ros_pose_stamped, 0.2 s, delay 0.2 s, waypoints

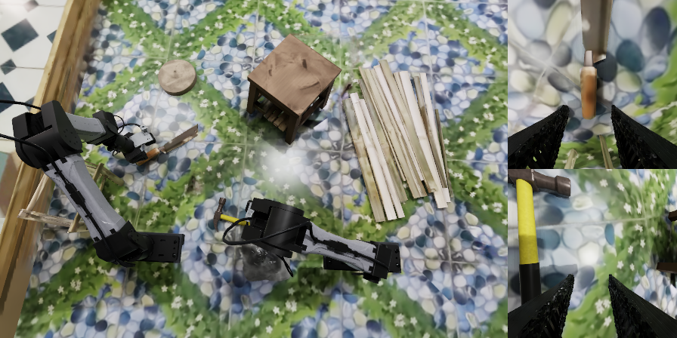R 144 -35 86, 45 31 -84, 88 -29 37, 51. L 349 484 81, 4 -9 -100, -80 -60 2, 61. Camera 81 -17 1005, 22 3 -97, 4 -100 -2
right_pose: {position: {x: 0.1436, y: -0.0353, z: 0.0862}, orientation: {x: 0.751, y: 0.596, z: 0.284, w: 0.019}}
right_gripper: {position: 0.0508}
left_pose: {position: {x: 0.3489, y: 0.4844, z: 0.0806}, orientation: {x: 0.892, y: -0.449, z: 0.038, w: 0.029}}
left_gripper: {position: 0.0606}

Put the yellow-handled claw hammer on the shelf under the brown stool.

right_pose: {position: {x: 0.1082, y: -0.0404, z: 0.0874}, orientation: {x: 0.762, y: 0.595, z: 0.253, w: -0.049}}
right_gripper: {position: 0.0519}
left_pose: {position: {x: 0.3483, y: 0.4843, z: 0.0801}, orientation: {x: 0.892, y: -0.449, z: 0.040, w: 0.030}}
left_gripper: {position: 0.0605}
